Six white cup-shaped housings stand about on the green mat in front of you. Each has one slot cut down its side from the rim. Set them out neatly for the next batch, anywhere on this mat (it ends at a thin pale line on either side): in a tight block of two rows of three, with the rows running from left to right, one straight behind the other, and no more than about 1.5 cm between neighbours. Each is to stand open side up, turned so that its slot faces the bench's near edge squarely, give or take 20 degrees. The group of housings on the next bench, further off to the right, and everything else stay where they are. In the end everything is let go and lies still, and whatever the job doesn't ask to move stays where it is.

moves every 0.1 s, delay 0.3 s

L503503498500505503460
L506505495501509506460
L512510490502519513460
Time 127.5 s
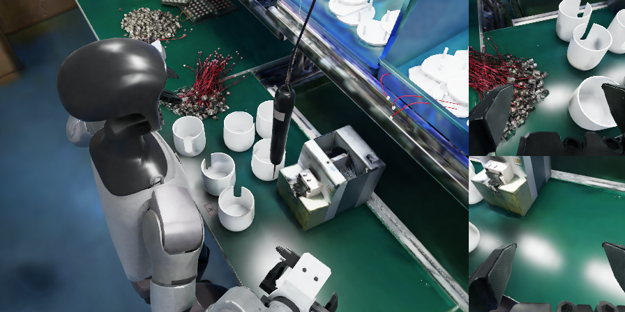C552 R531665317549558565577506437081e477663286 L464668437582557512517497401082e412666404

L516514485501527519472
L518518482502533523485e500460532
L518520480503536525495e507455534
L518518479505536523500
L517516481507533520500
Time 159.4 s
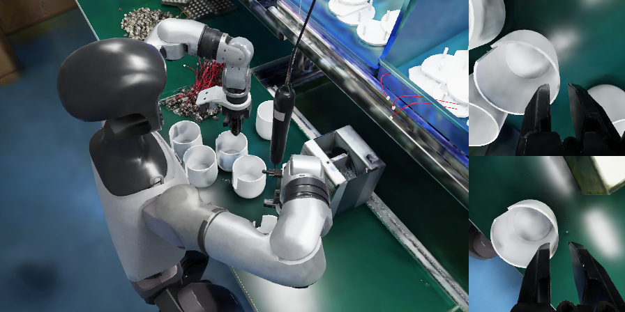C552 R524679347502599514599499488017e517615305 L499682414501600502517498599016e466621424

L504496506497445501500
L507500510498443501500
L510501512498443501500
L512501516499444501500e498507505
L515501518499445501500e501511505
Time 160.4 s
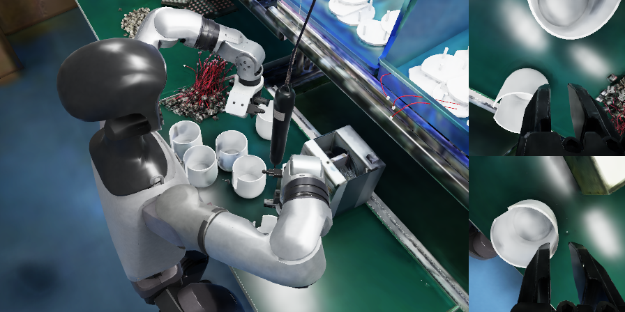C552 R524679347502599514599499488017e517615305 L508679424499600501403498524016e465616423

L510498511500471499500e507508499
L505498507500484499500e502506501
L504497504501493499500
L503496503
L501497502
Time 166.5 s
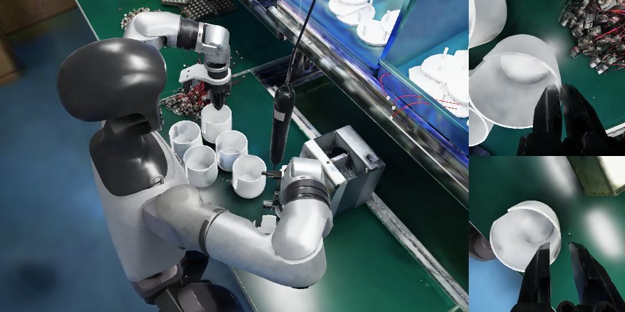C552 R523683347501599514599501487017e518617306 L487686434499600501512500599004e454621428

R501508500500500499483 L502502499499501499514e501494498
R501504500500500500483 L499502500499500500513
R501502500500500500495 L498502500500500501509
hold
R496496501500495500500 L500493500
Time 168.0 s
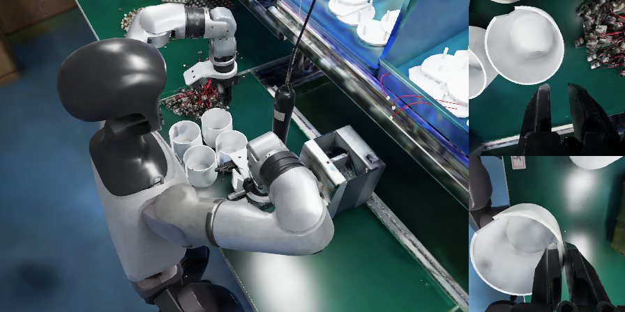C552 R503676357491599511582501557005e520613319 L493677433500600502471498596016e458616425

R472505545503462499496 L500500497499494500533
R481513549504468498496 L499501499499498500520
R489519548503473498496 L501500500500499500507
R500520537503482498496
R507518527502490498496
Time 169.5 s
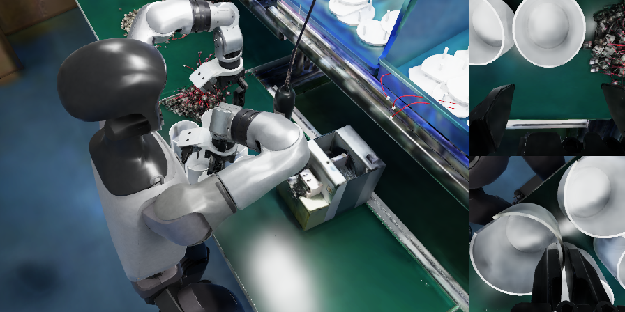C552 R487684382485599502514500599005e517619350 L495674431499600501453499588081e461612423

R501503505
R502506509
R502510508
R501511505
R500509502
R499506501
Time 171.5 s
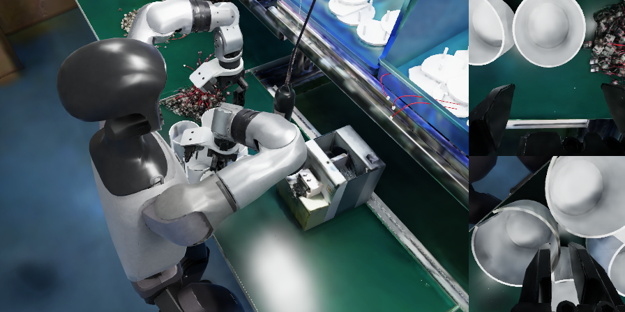C552 R488685386486599503515499599016e516619351 L495674431499600501453499588081e461612423

R491464502501509509540
R492471502501507508540e502495493
R495483501501504505540e502500496
R498491502501503502532
R500496501500501501519
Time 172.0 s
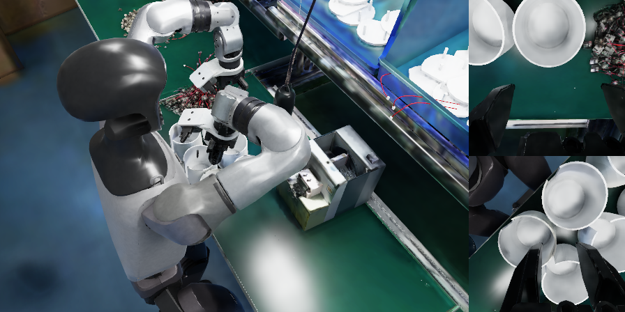C552 R485672386477597506526500597049e517615348 L495674431499600501453499588081e461612423

R499498500500500501507
R499498501
R499498501
R500498501
hold
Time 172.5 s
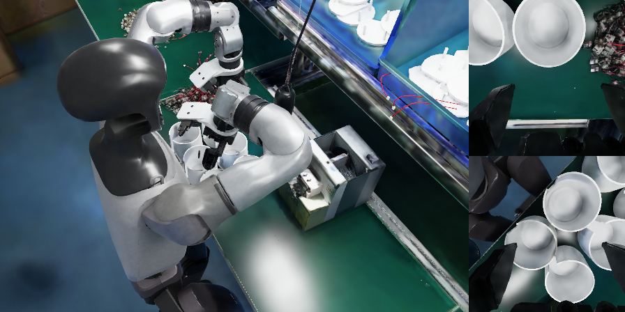C552 R485670386475597507528500596081e517615347 L495674431499600501453499588081e461612423

hold
hold
hold
hold
hold
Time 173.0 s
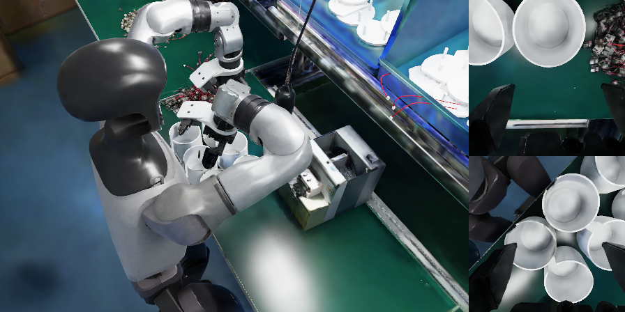C552 R485670387475596507528500596081e517615347 L495674431499600501453499588081e461612423

hold
hold
hold
hold
hold
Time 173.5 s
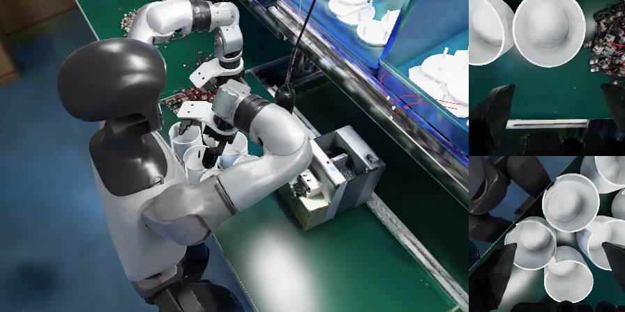C552 R485670387474596507528500596081e517615347 L495674431499600501453499588081e461612423

hold
hold
hold
hold
hold
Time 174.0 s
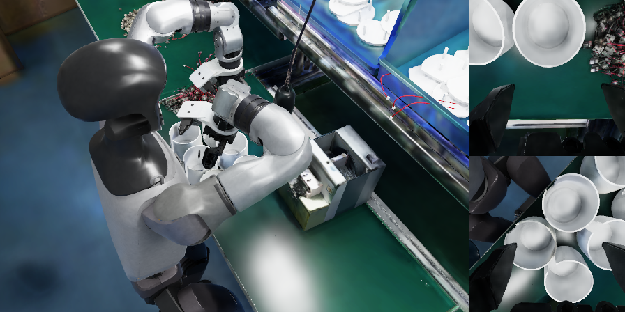C552 R485670387474596507528500596081e517615347 L495674431499600501453499588081e461612423

done
